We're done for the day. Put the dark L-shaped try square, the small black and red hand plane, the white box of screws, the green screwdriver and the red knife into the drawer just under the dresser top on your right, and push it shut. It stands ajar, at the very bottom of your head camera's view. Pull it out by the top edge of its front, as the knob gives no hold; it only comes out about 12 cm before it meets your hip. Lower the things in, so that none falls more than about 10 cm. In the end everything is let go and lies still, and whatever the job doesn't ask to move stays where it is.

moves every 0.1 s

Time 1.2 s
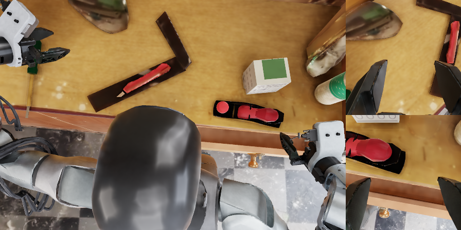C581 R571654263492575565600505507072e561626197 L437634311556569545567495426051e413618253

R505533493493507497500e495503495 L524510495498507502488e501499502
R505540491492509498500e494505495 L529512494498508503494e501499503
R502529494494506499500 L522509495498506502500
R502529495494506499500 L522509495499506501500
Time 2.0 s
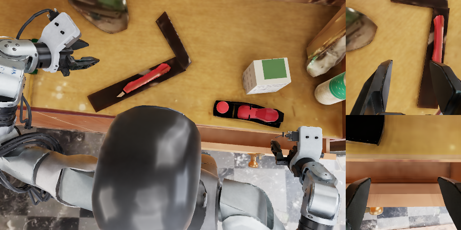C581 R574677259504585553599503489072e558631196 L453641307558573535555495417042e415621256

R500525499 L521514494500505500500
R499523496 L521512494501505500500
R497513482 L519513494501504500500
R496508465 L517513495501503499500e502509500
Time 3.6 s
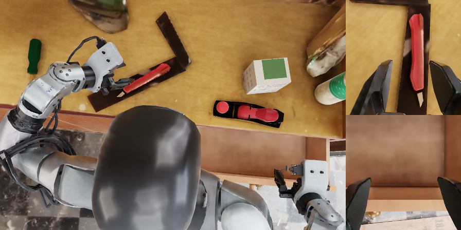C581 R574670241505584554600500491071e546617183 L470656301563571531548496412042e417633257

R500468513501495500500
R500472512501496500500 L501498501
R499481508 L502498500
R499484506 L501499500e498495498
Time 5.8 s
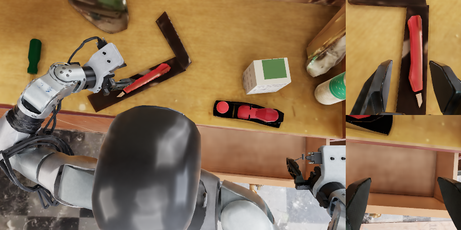C581 R575654248501583555600501497071e552608186 L471656301564570531547497412041e417632256

L516521499501501503494
L519528499501501504500
L517529500501501504500
L510518501501501503500
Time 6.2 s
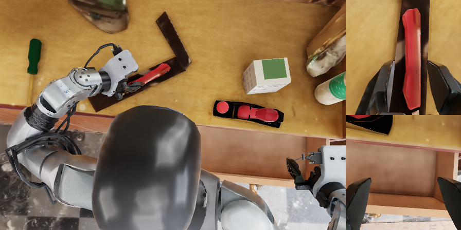C581 R575655248501583555600501497071e552608186 L477665300562572531547498412036e420637258

L507512502
L505510503
L505507503501500500464
L503503502501500500464
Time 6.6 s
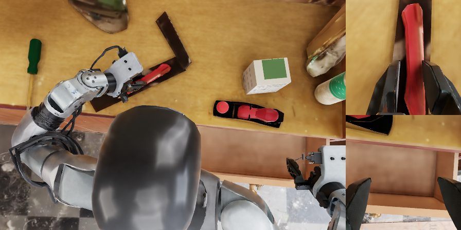C581 R575655248501583555600501497071e552608186 L478669301561573531547499412024e421639259

L502501501501500500476
L502500500501500500476
L501500500501500500476
L501494500
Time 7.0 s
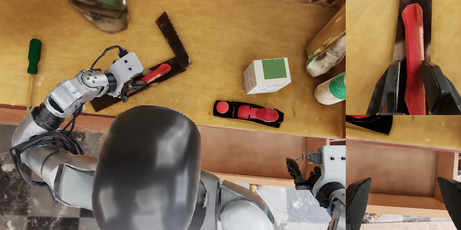C581 R575655248501583555600501497071e552608186 L478668301561573532547499412024e422639259

L501488500
L501479500
L503472499
L502480499
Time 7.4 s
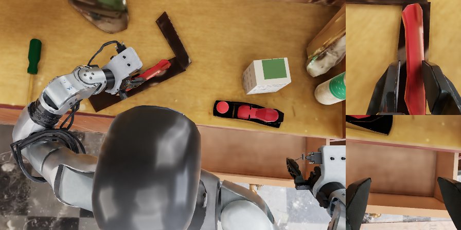C581 R575655248501583555600501497071e552608186 L478662302560573532547500412024e422637262

L501491498e498492503
L501497499e497494500
L502497500
L503498500
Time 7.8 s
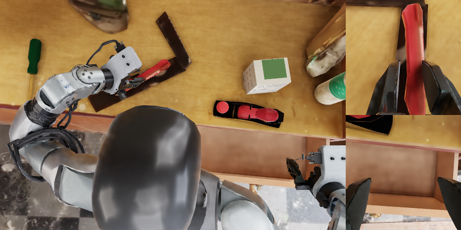C581 R575655248501583555600501497071e552608186 L478661301560573532547499412024e422636262

L502498500
L501498500
hold
hold
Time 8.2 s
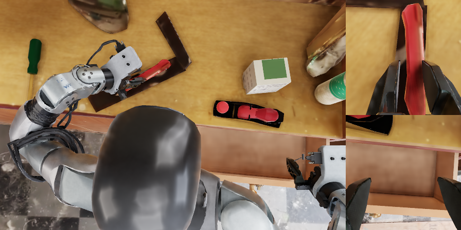C581 R575655248501583555600501497071e552608186 L478661301561573532547499412024e422636262

hold
L511493493500504499490
L522487486500508497490
L530490478500513496490
L532496474499514497490e506497510
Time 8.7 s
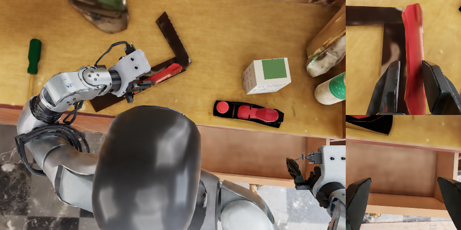C581 R575655248501583555600501497071e552608186 L486657297567569526538499407024e425637266

L533500474499514497490e506496510
L523501480498510497490
L524502480498509497490
L528501478499511497490
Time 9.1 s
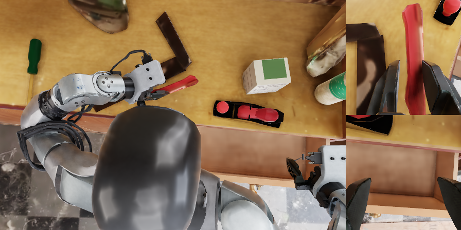C581 R575655248501583555600501497071e552608186 L495656290573566517525497403024e427636269

L534501473499514497490e517502515
L521503481499509499490e509498510
L522502480499509499490
L527501476499510499490
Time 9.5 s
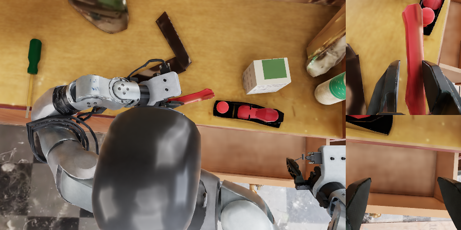C581 R575655248501583555600501497071e552608186 L505656283576564508513497401024e433637273

L533500472499513499490
L520504480499508501490
L519506481499507502490
L523506478500508502490
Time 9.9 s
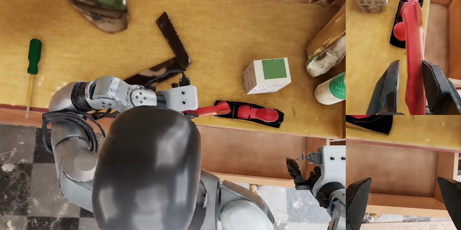C581 R575655248501583555600501497071e552608186 L514655276577563500502497400024e441638278

L530504472500510501490
L519506482500506502490e520497508
L518510482500504503490e520499505
L521514478500504504490
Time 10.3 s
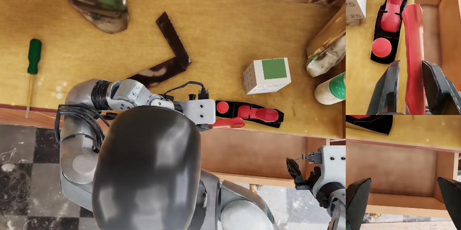C581 R575655248501583555600501497071e552608186 L522657268576564494494498400024e450639280

L527517471500505504490
L517513481500503503490
L515516483501501503490
L518520482502500504490
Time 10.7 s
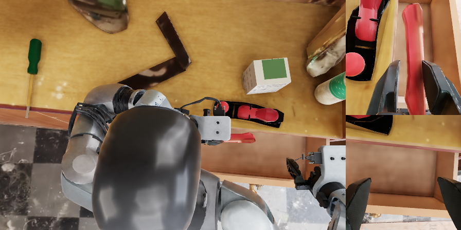C581 R575655248501583555600501497071e552608186 L528661262574567492491498400024e459641280

L523524475501501504490
L515518484501500504490
L513522487501500504490
L514528486501500504490
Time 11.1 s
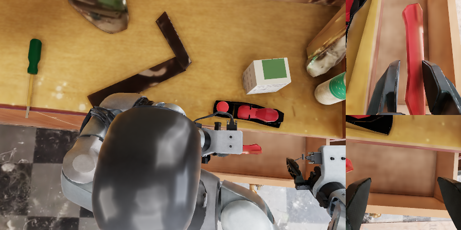C581 R575655248501583555600501497071e552608186 L535669254571570492491498400024e467645276

L518533482502500504490
L512523488502500502490
L509526493502501502490
L507532496502501502490
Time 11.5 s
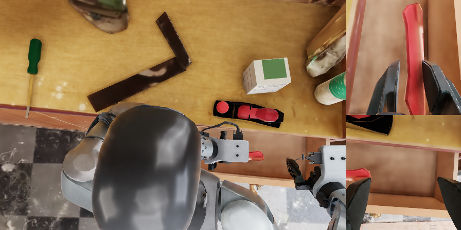C581 R575655248501583555600501497071e552608186 L539677251569572493491498400024e471648272

L509538496503501502490
L507524495
L504520498503502500490
L502519500
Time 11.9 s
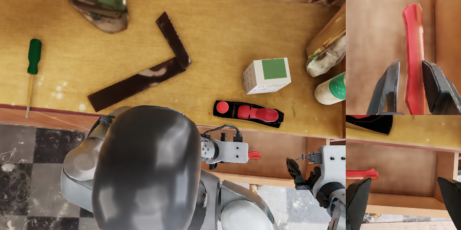C581 R575655248501583555600501497071e552608186 L540688251567574495492501400024e471650270

L502521500502501500490
L502519500
L502512498
L502508497
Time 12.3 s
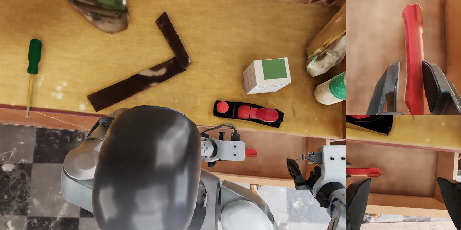C581 R575655248501583555600501497071e552608186 L540695253566575497492503400024e470651269

L502507497500502500490
L501507498
L501507498501502500490
L502506497
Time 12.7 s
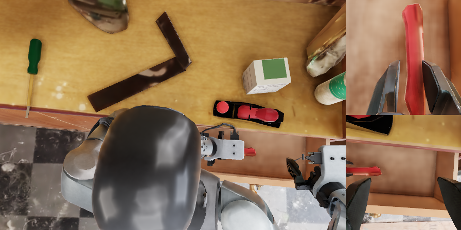C581 R575655248501583555600501497071e552608186 L540698254566575497492503400024e470651269

L501507498
L501505497
L501503496501502500514
L501501495500502500514
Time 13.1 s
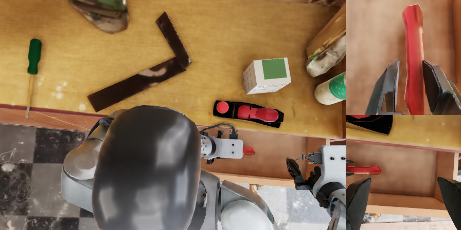C581 R575655248501583555600501497071e552608186 L540700255566575497492504400026e470651269

L501500495500502500511
L502499494
L502499495e500504495
L501500496
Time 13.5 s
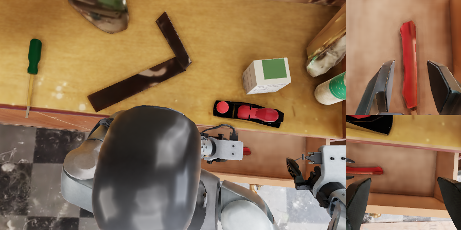C581 R575655248501583555600501497071e552608186 L540700254565576496490504401037e470652268

L501499499
L502497499
L501498498
hold
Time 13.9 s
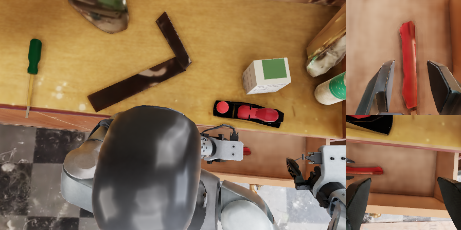C581 R575655248501583555600501497071e552608186 L540700254565575496490504401037e470652267

hold
hold
hold
R492499509504497503500 L499485496497498497500
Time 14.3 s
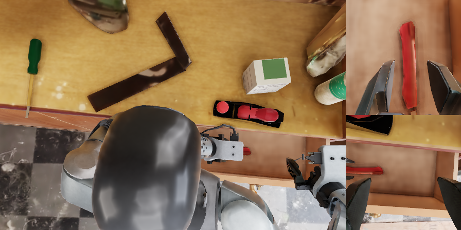C581 R575654248501583555600501498071e552609186 L540699253566575496490504401037e470652267

R484498517508495506500 L499470493495497495500
R485498516507496505500 L499474493495497496500
R485499514506497505500 L494473496495497497500
R485499515506497505500 L490469499494495497500
